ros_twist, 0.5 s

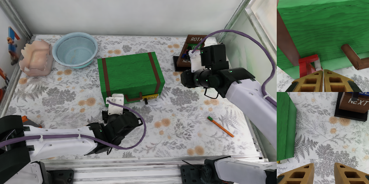R 353 -246 167, 57 9 -82, 17 -99 1, 24. L 273 42 84, 88 -5 -47, -5 -100 1, 0. Camera -5 1 702, 48 -7 -88, -4 -100 6

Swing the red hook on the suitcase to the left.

right_twist: {linear: {x: 0.000, y: 0.000, z: 0.000}, angular: {x: 0.00, y: 0.00, z: 0.00}}
right_gripper: {position: 0.024}
left_twist: {linear: {x: -0.040, y: 0.068, z: -0.013}, angular: {x: 0.14, y: -0.02, z: 0.07}}
left_gripper: {position: 0.013}
